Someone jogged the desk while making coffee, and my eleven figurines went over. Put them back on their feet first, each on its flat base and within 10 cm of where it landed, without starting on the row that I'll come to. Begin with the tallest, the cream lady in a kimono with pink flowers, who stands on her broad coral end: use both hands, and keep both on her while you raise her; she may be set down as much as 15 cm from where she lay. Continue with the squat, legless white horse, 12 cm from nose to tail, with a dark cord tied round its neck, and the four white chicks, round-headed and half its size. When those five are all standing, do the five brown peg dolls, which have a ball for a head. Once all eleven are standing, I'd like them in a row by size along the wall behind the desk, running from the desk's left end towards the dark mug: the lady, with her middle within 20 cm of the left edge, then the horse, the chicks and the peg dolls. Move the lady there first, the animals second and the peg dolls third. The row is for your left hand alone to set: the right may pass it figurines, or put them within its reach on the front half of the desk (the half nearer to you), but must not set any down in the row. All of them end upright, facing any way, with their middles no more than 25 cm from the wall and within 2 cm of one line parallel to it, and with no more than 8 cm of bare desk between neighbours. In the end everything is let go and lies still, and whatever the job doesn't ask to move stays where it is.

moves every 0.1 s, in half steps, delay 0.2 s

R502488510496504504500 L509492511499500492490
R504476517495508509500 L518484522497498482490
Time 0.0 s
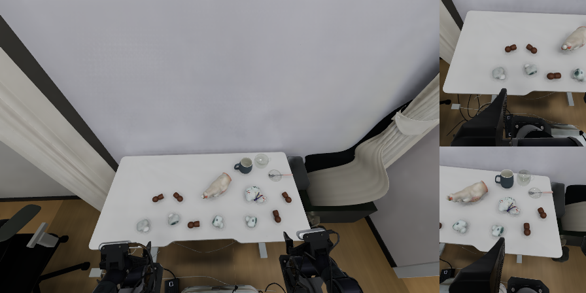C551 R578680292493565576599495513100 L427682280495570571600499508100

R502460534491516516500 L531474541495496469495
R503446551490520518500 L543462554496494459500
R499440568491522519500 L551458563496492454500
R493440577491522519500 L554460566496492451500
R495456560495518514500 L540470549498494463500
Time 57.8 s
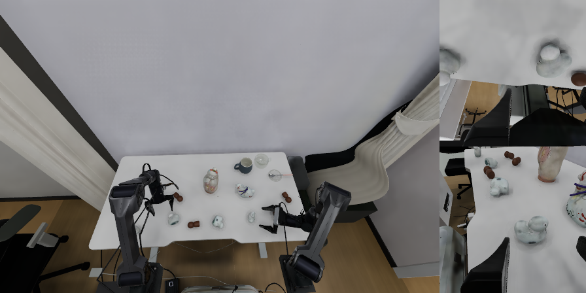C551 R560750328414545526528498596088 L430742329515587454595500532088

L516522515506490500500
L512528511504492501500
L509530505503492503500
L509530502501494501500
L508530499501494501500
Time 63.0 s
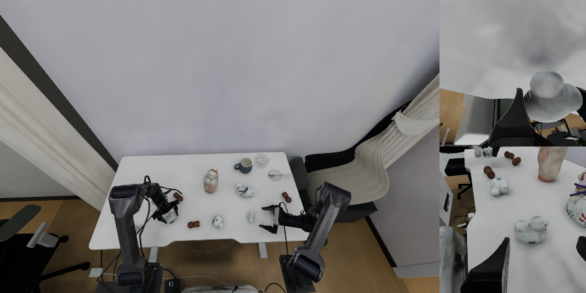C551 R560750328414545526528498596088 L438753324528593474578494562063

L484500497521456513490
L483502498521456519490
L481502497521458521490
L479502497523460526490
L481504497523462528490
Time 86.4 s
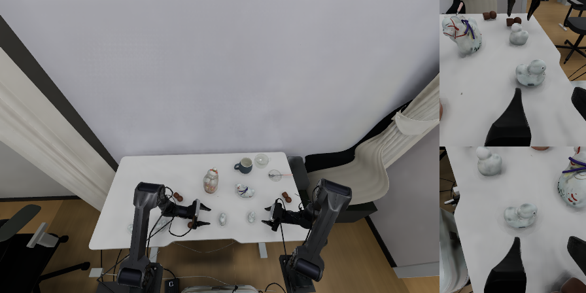C551 R566750330441575530539494592063 L489749326590544497498499400066

R532502512486524456500 L445504489504496514500
R533502511486528456500 L445504489501496514500
R535500509485532460500 L447502488501496514500
R533500508482534463500 L445504486501494514500
R533500508481538467500 L445504486502494515500
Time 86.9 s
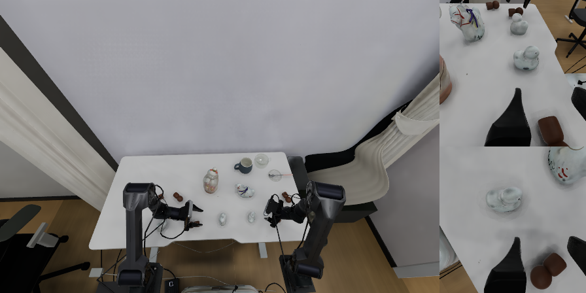C551 R572750333474592529551488585063 L477747323586551502503499400066

R532498509480542471500 L445504486502494515500
R532496515483546477500 L445504486504494514500
R528494517483548483500 L444504485502494513500
R525494514484548488500 L444506485502494513500
R522494514484550491500 L444506485502494515500
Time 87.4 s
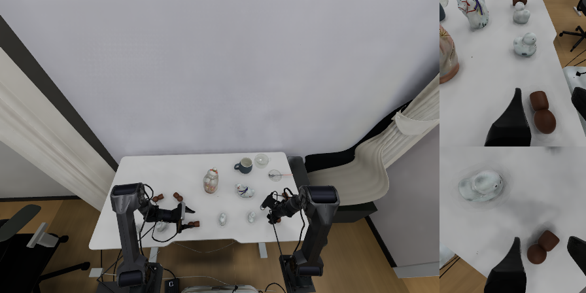C551 R578750333496598520568488572063 L468746321582556507508500400066

R519494512484550494500 L447508485502494515500
R518494510483550498500 L447508485502492515500
R515496508483548501500 L447512485501494514500
R512498505483544504500 L451514486501494514500
R509500502486534504500 L462514488501496511500
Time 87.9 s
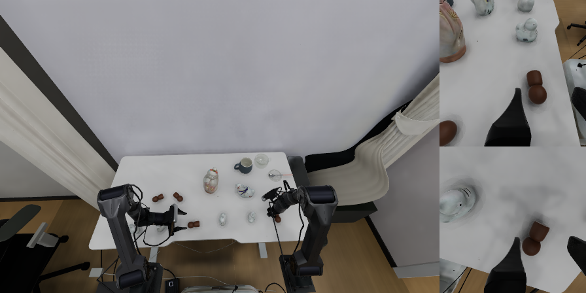C551 R582748336505599511588490547063 L457746319577562513515501401066

R510502501486530504500 L477520490499500510500
R509502502488528505500 L485524492499502507500
R509502502489530506500 L493528493498504506500
R504502501490524505500 L494526495
R504502501490522505500 L496526499
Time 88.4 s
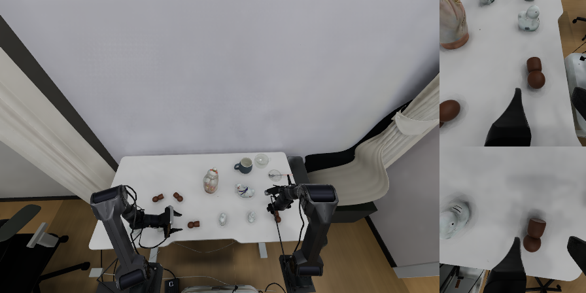C551 R584748336504600502596496527063 L453748318575565514517502401066

R503502503490522505500 L499526501
R506502502492524506500 L500528503499504504500
R501502501493518505500 L497526503
R500502500495510503500 L497520503
R499502501496506502500 L497516500
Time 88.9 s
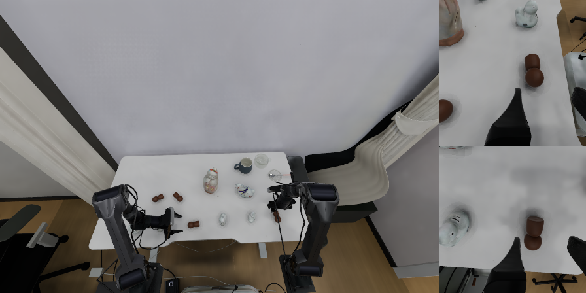C551 R586748336501600498599499515063 L453750317575565512516501401066

L497514500
R499504501 L497514500
R499504501 L496514502
L496512502
L499506501
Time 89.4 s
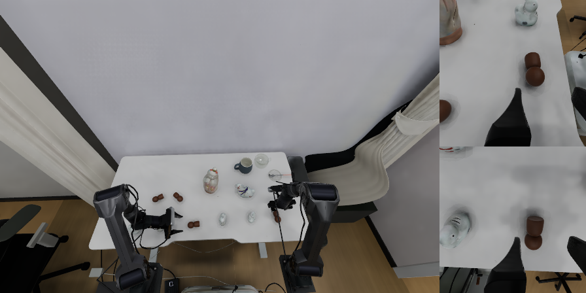C551 R586748336501600496599500513063 L453752317574566511515500401066

hold
hold
hold
hold
R500520500 L516514503
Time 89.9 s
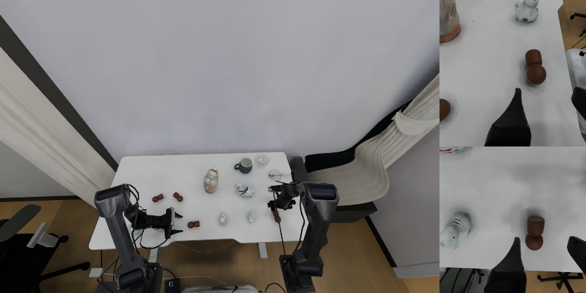C551 R586748336500600496599500512063 L453752317574567511515501401066

R501542499 L532528507500498497500
R501560499 L546538509
R502566504 L549540511
R502558507 L546534514
R501550508 L541526515
R502536510 L532518512
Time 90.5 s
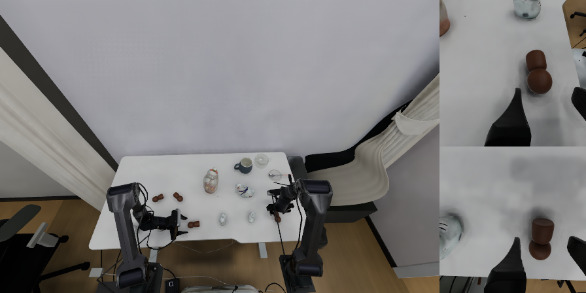C551 R586760334500600492599501512063 L461761318573567510515499401066

R502526510 L525510511
R501514508506498500460 L516502509503498497460
R501506508506498500460 L509498508503500497460
R501502508504498501460 L506494505503500497460
R499500507503498500470 L504494504503500497466
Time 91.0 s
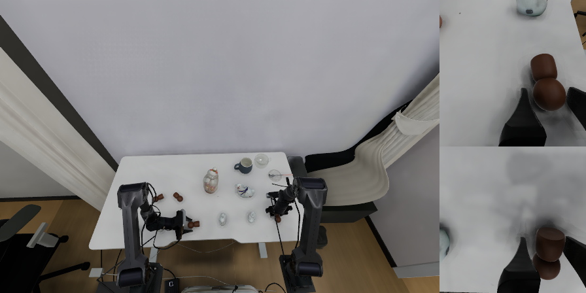C551 R586764334500600493599501511031 L464764319573567511515500401035

R499500507503498500470 L504494504503500497466
R499500507503498500470 L504494504503500497466
R499488507 L501474501
R499474507 L500454500501502501490
R499460504503502500490 L499444499505506515490
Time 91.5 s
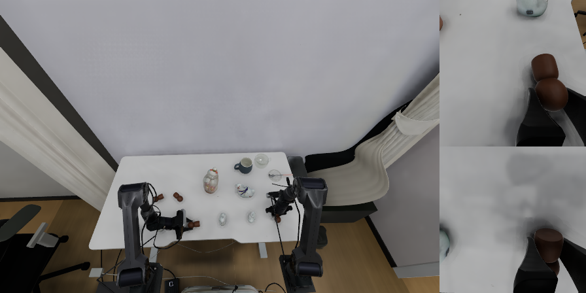C551 R586764334500600494599501511031 L465763319573567512515501401035

R496448502503504500490 L500448494506512529490
R495462493 L498470490502510525490
R496478486 L495488490500504516490
R496490483 L494498492496498507490
R496494486 L493500493
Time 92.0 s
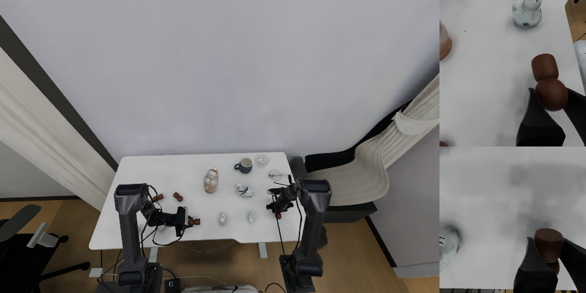C551 R586758337500600498600500510031 L465755320566574510508507401035

R496494486 L494500495
R498494487 L496498496
R496494489 L497498497
R498496493
hold
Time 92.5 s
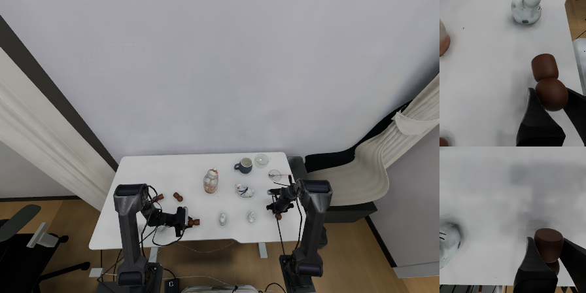C551 R586757335500600496600500509031 L465755319565575510509506401035

hold
hold
R496490496500510500490 L501494499505506512490
R491480495500518500490 L501488499510512528490
R488480489500526500490 L503486497512516538490
R487484488499528501490 L500486497514516542490
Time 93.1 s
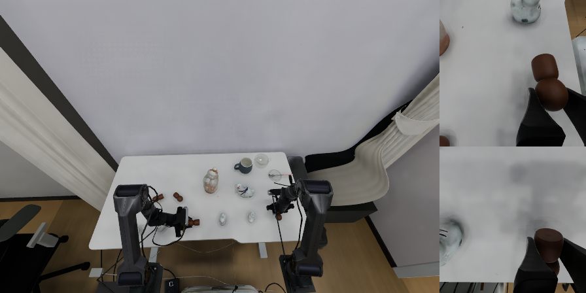C551 R585755334500600496600500503031 L465753319559580510504509401035

R487490488499528501490 L498490496513514543490
R485494490500530503490 L497492497513514543490
R485498490501530501490 L497494497511514545490
R485502490501530501490 L497494497511514545490
R485502492503530500490 L496494496510512546490
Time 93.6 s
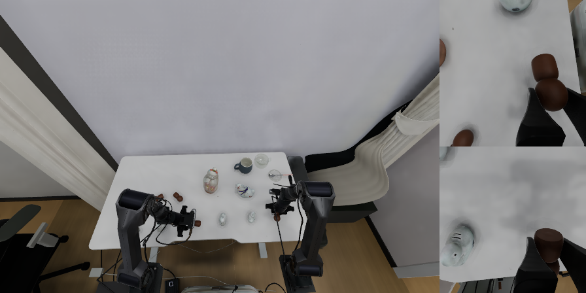C551 R583753331498600495599501484031 L466750318534593512488517402035

R486504495503530500490 L496494496510508546490
R486504498503530500490 L497494503511506547490
R486504498503530500490 L501492508511504547490
R486504498504530501490 L501492508511500547490
R487506497504530501490 L499492507509498548490
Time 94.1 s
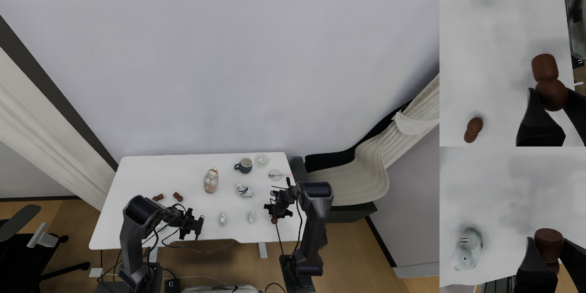C551 R580754328498600494594500466031 L466749315506599516475517405035

R486508498504528501490 L497494503504496549490
R487508499503526500490 L496496499502492549490
R490510499503524500490 L494498495499488550490
R491514498503522500490 L494498495497484548490
R491518495503520500490 L494500495496480547490
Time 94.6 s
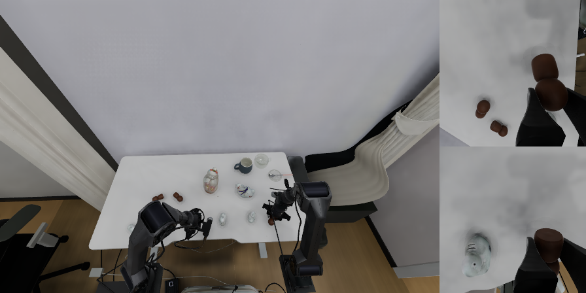C551 R577754327497600495586500450031 L466747316474595520473513405035

R491522495500518500490 L495500493494476543490
R493526496500516500490 L495504493492476539490
R494530498500514500490 L495506493492476533490
R497532500501510499490 L495510493490478529490
R499532501501506499490 L495512493492480525490
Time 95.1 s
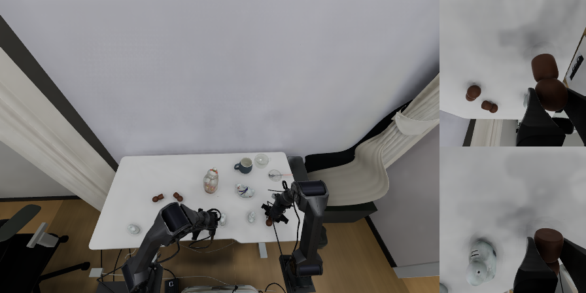C551 R575758325496600495579500439031 L466748315446584510488505401035

R500528503 L496520496493486517490
R502526504 L497528497494490513490
R500520506 L497528500496494510490
R501518508 L496524502498498506490
R502512510 L495514503
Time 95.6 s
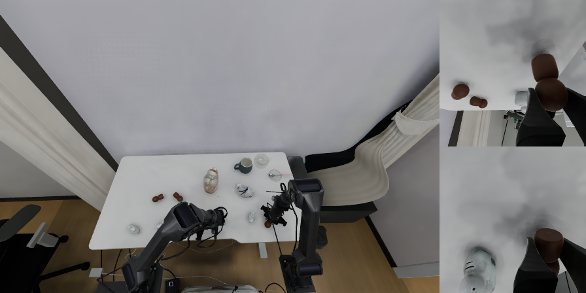C551 R575762324496600495577500437031 L466753313438579503496500400035

R502510510 L496506504
R502508510504496498526 L499504504500498503526
R502508510504496498526 L499504504500498503526
R502506510504496498522 L499504504500498503522
R503506508 L496504504
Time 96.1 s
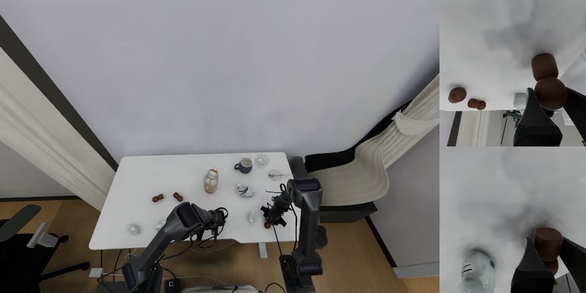C551 R575763324496600495578500437052 L466753313438578503496500400056

R502506507 L495502503
R500504506 L496500502
R499502504
R500484503500502500500 L507486501500502500500
R501466501499504501500 L516472500
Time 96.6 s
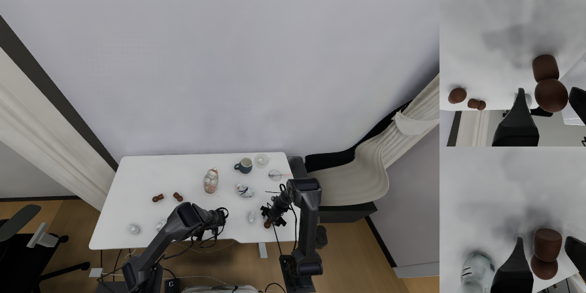C551 R575763325497600496578500438056 L466754313437577502496500400059

R501440501 L528450498501502496500
R500420497 L541432499502504491500
R502418491 L545428497502504491500
R506424487496498499500 L542432497501504493500
R507452483 L527456497500504494500
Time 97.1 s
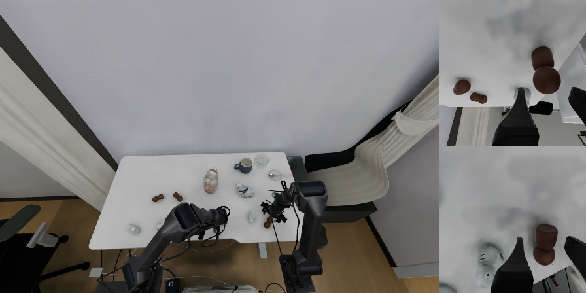C551 R575751328496600499578503438056 L471744314438579504497502400059

R506476481494500498500 L517476496
R507490483494502498500 L510488498
R506494484 L507492498
R505494486 L507492498
R503496487 L507494498
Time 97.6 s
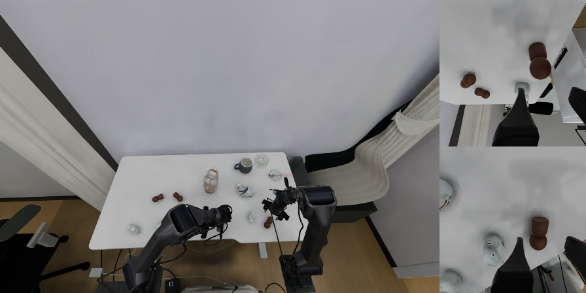C551 R575747328497600498579502439056 L473741314439579504496502400059

R502496489 L507494498
R502498491 L504498498
R501498496
hold
hold
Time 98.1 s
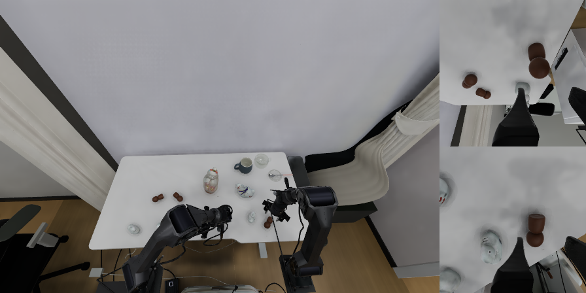C551 R575747326497600497579500438056 L474740314440580504495502400059

hold
R499502499504508501510 L499488501501500499507
R497502495507516504510 L497478503502502494507
R492506491512528505505 L491468513504510493500
R488506492517536505500 L480466522505516494500
R484508491523540501500 L473476540505524497500
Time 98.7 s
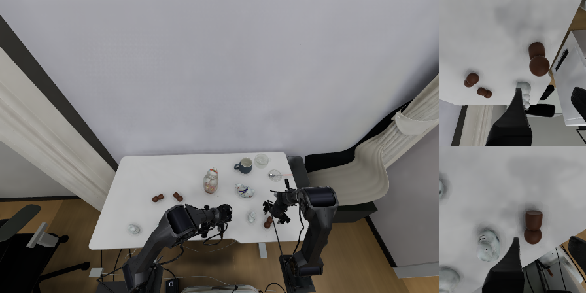C551 R575747323496600497575501434065 L474737314442581506494503400065

R481508488527542497500 L468486554507530498500
R479508487529536488500 L463500563504534501500
R479508484530530481500 L460508566503534503500
R485508487527516473500 L459514568502534504500
R493506486525508469500 L457518569502534504500
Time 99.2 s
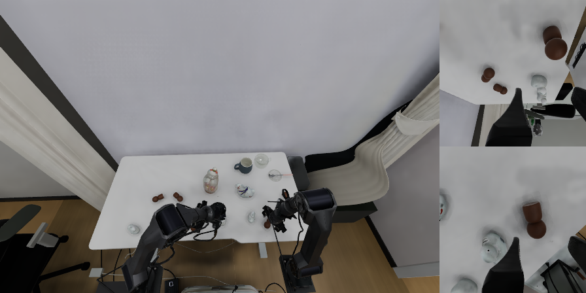C551 R570749318501599515555512417065 L468734324445581519473505404065

R498508485522496466500 L458520572502534504500
R497508482521492465500 L458522572499536504500
R500506482519488463500 L457526569498534506500
R505506483519486461500 L457532566496534507500
R506504484520482459500 L456540562495532506500
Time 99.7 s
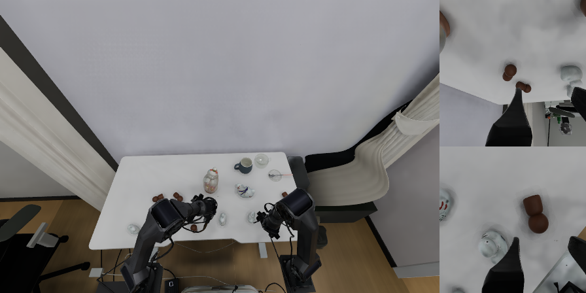C551 R566750314520594529561511422065 L460736338449580532453505412065

R506502487519480461500 L458542556495528506500
R507498495515484471500 L470534540496520504500
R504498501516486476500 L475534531496516502500
R500498503514486478500 L477534525496514502500
R499498504516486479500 L480536522496512502500
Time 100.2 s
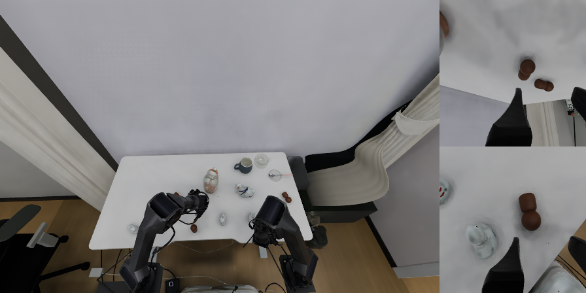C551 R567751311533586539570505429065 L454741347452579537441502419065

R499498504514488481500 L481534518496510502500
R500498506510492485500 L487526512497506500500
R500498506511492488500 L492524509
R500498506509492487500 L493524507
R500498506509492487500 L492526509499504499500
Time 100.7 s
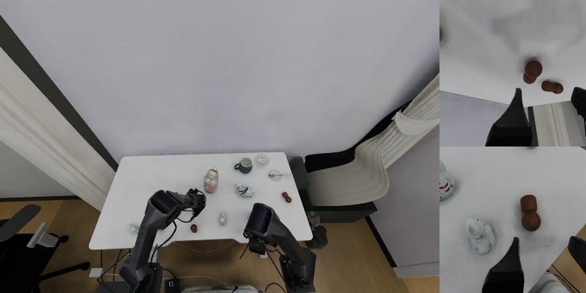C551 R566751310538580547576502435065 L451745350453580538437500423065

R500498506511492488500 L492526509
R500496506511490488500 L492526512
R500496506509492490500 L493522507
R502496507507496493500 L496516504
R502496507505498494500 L499512504
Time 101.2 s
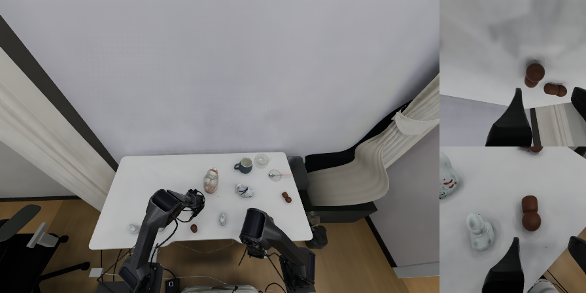C551 R566751310539576551579500439065 L450748351454580539435499424065

R503498508507500495500 L499512504
R502498507505498494500 L500512503
R502498507 L500510503
R502498504 L500508503
L499504501
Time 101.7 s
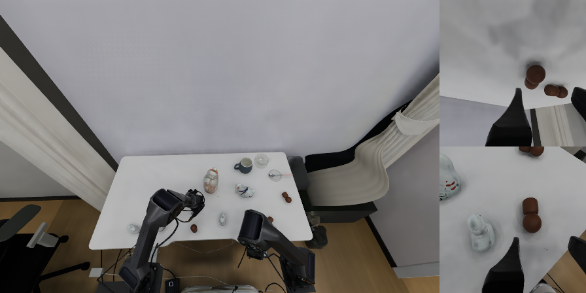C551 R566751310541574553579500439065 L450749351454580539435500424066

hold
hold
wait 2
R508516512 L489518509
R516532525 L480534517
R521544534 L473548524
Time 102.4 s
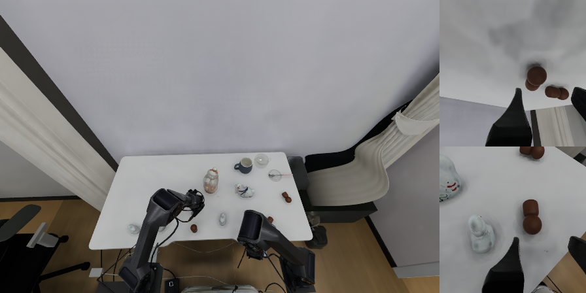C551 R567752311542573554580498440065 L449751352454580539435500424065

R521548540 L471552527
R518544534 L475546526
R515538532 L477538523
R511528523 L485528516
R508520518500502506500 L489520512
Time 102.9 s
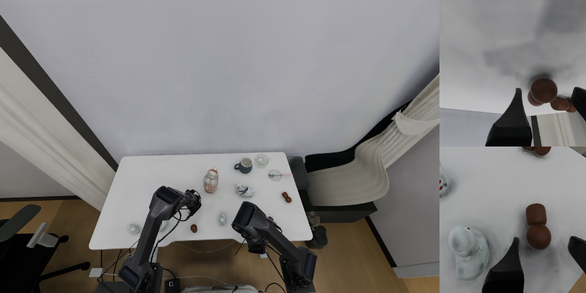C551 R572761318542573554580498441065 L443761357454580538436500424066

R505512510500502506460 L496510507500500500460
R502506504502502504460 L499504504500500500460
R499504501500502503460 L500500503500500500460
R499502501500502503466 L499498501500500500466
R500502500500502503466 L500500500500500500466
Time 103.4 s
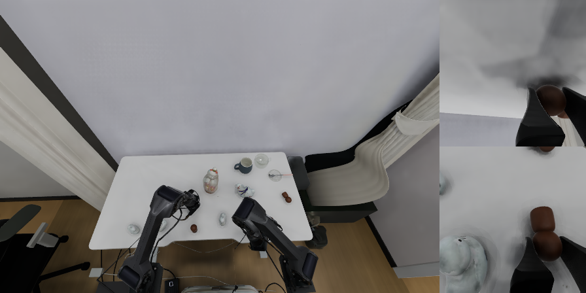C551 R572762320541573554580499441035 L443763358454580538435500424035

R500502500500502503466 L500500500500500500466
R499482499499504504490 L500476500
R498462496 L501452499501498496490
R501454496491512510490 L503442500503492481490
R508454491485520516490 L503442500507486468490
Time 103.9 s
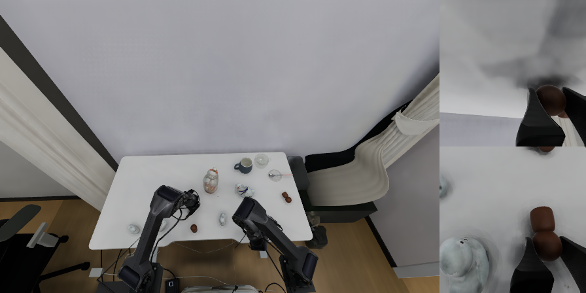C551 R571761320539574555580502440035 L443761358455580539435500424035

R512472489485518514490 L500464497504490474490
R511486488489510506490 L500482494502494486490
R508494488493504502490 L501492493
R506496490 L501494493
R505496491 L501494496
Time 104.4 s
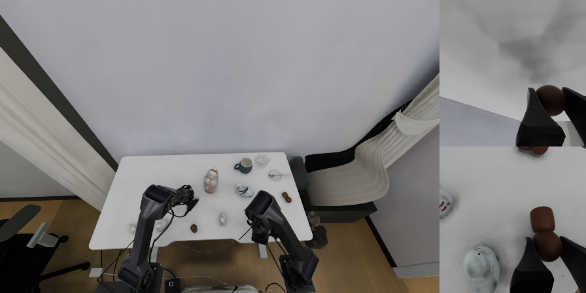C551 R571755320538580547574504433035 L443754359463585538440510421035

R508496491 L501494496
R507496493 L501494496
R504498496 L501496496
hold
hold
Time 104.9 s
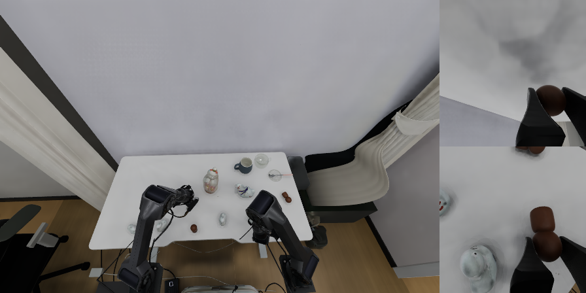C551 R572755319538580546574503433035 L443753358464585538441511420035

hold
R500494500496510510490 L503494503503494487490
R501488501490518520490 L504486504505488473490
R501486501485524529490 L503484505508482461490
R499488501481524534490 L499484507507480456490
R496490502481522537490 L501488508506478454490
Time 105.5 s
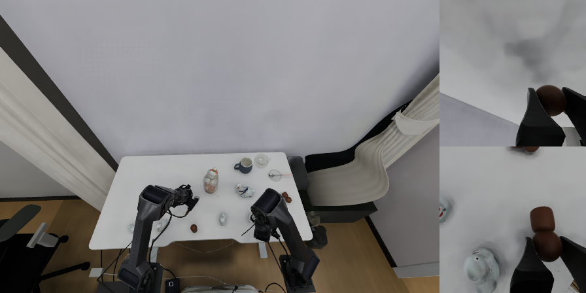C551 R573753320535585539566507425035 L444752358472588538447519417035

R495490503481520537490 L503490508504480456490
R495492506481516537490 L505492510504480456490
R495492506481514537490 L505492507504478456490
R492494509480514538490 L503492505502478456490
R491494513480512541490 L505492507502478456490
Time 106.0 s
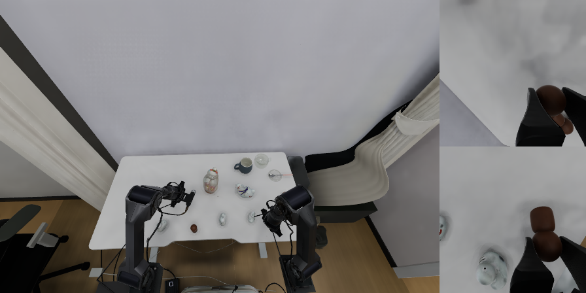C551 R574751318515597519547510412035 L444750359495592538473536411035

R491492513480508541490 L505494507500478455490
R494492513480508541490 L505494507500478455490
R494490513477502541490 L505494507499478453490
R494490510474500541490 L506492508497478455490
R496492507474494541490 L506494508496476454490
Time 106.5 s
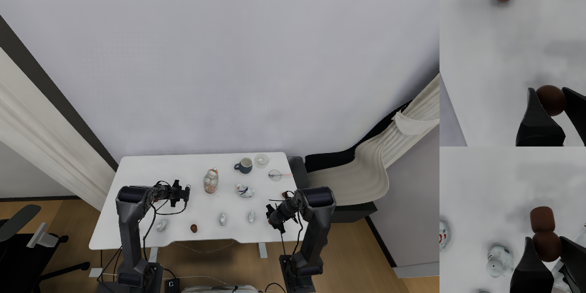C551 R574749320488599505537509408035 L445749360517590539500540408035

R497494503473492540490 L506496505493480454490
R497496503473484540490 L506498505493480454490
R499496501474480538490 L506500505490482454490
R500498500475474537490 L506500508490482454490
R500498497474472536490 L505500510490482454490
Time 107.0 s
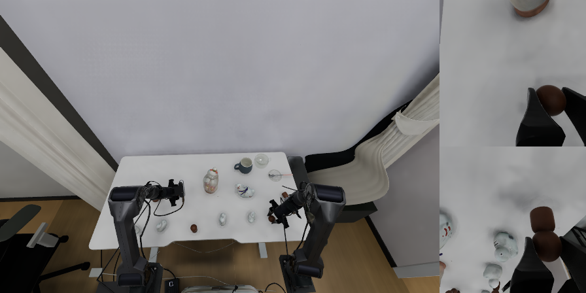C551 R573748322462592487540504409035 L445748361537584539526531409035

R501500496474468533490 L505502510490484454490
R504500496476468530490 L505502510490486454490
R504502496479468527490 L505504510490488457490
R504504496480470522490 L505506507490490459490
R502508494483472519490 L503510505491492465490
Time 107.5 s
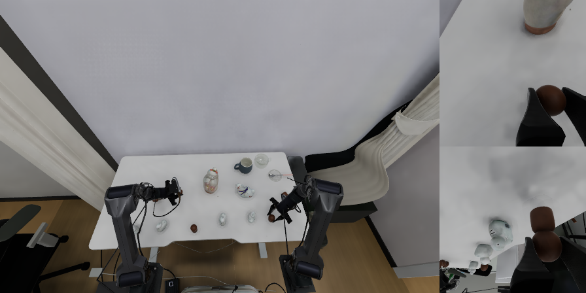C551 R574748323449579466556501417035 L446748362556573539544514411035

R504512493484474515490 L503512505492494469490
R502520494488480511490 L503520505496496475490
R502528494491484508490 L502528504497498482490
R500528494493490505490 L500528503499500489490
R498524496495492503490 L499524504501500493490
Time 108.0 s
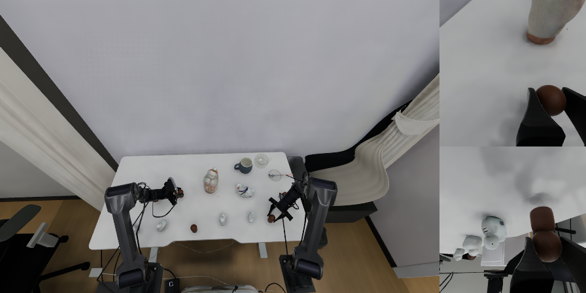C551 R575752323447572455565501424035 L447752362565565538549502413035

R498514496496494502490 L499514507
R500508497499494501490 L499506507
R500504497499494501526 L499500507503500497526
R499504499497494500526 L498500506503500497526
R499504499497496500522 L498502506503500497522
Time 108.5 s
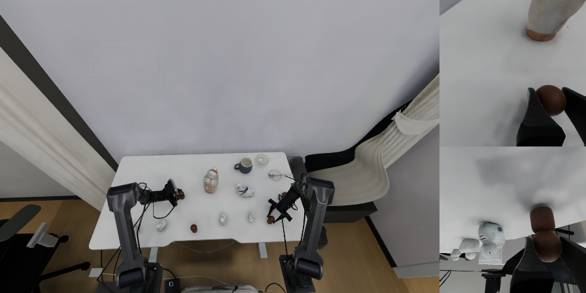C551 R575754323447571454566501425038 L447755362566564538550500413037

R500502497 L498502506
R498502496 L499502504
hold
hold
R506486505501500499500 L490488494
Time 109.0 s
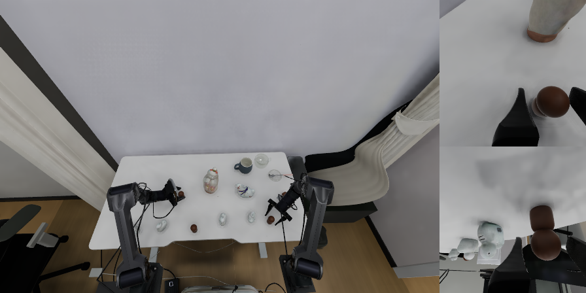C551 R575755323447570452567501426059 L447755363567563539550500413059

R513474512504502498500 L481476488
R524452524507504495500 L469458481
R532436533511504494500 L463442470
R536434535512506492500 L464440468
R536438532512506492500 L467444468
